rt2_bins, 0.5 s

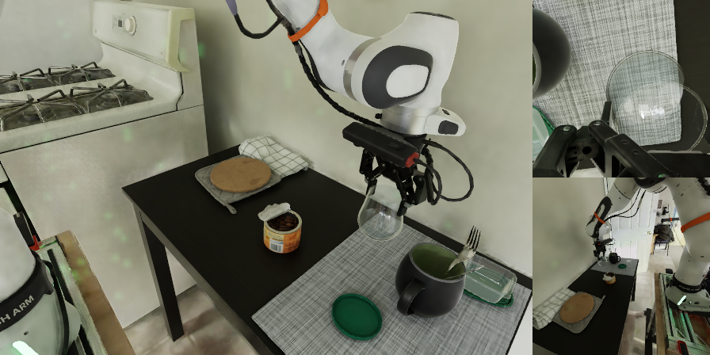R 622 -209 125, 0 -2 -100, 16 99 -2, 77. Camera 97 -432 507, 56 64 -53, 76 -65 1

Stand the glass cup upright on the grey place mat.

0 128 126 126 127 129 128 146
